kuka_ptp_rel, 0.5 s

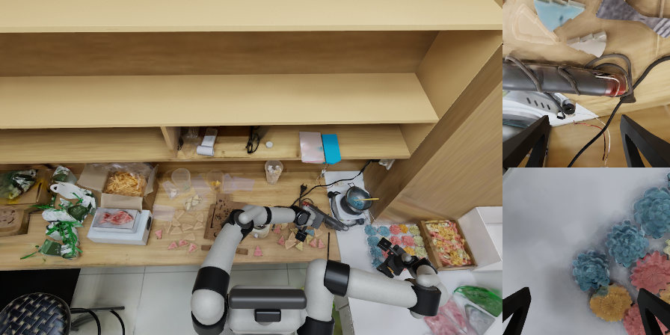R joints -28 100 -64 -82 40 -13 -43, 237 -549 83, 23 24 -94, 71 -71 -1, 89. L joints -75 -18 -99 -61 -55 -14 -38, 433 -244 118, 46 -26 -85, 49 87 0, 59. Camera -114 45 1346, 55 -1 -83, 0 -100 1

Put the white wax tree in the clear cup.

L: PTP_REL {A1 21.83, A2 -5.20, A3 11.99, A4 15.55, A5 -26.00, A6 -8.25, A7 -0.32}
L: GRIP(59.3)
